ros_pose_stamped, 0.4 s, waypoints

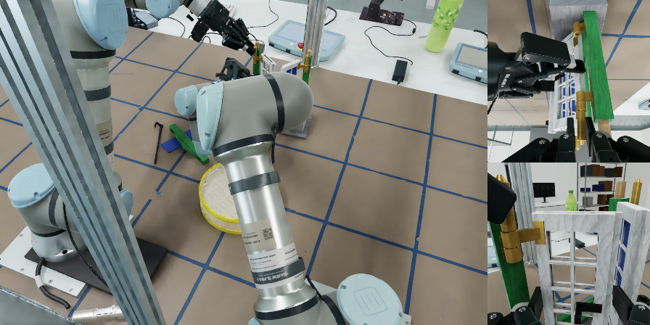R 637 42 168, 84 -49 -23, -50 -86 0, 76. L 646 104 269, 6 -78 -63, 100 7 1, 15. Camera -367 -279 928, 63 26 -73, 37 -93 0
right_pose: {position: {x: 0.6369, y: 0.0417, z: 0.1680}, orientation: {x: 0.758, y: -0.205, z: 0.597, w: 0.162}}
right_gripper: {position: 0.0764}
left_pose: {position: {x: 0.6461, y: 0.1040, z: 0.2688}, orientation: {x: 0.614, y: 0.660, z: -0.293, w: 0.319}}
left_gripper: {position: 0.0149}

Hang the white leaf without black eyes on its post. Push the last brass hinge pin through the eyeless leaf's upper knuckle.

right_pose: {position: {x: 0.6057, y: 0.0597, z: 0.1765}, orientation: {x: 0.758, y: -0.205, z: 0.597, w: 0.162}}
right_gripper: {position: 0.0762}
left_pose: {position: {x: 0.6434, y: 0.1261, z: 0.2853}, orientation: {x: 0.580, y: 0.693, z: -0.306, w: 0.300}}
left_gripper: {position: 0.0143}
